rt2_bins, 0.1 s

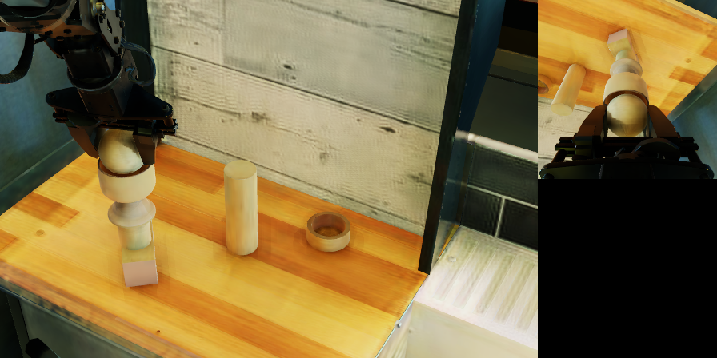R 310 170 134, 37 15 -92, -37 93 0, 40. Camera -100 -238 524, 67 43 -61, 54 -84 0

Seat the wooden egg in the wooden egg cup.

0 128 128 128 128 128 128 2
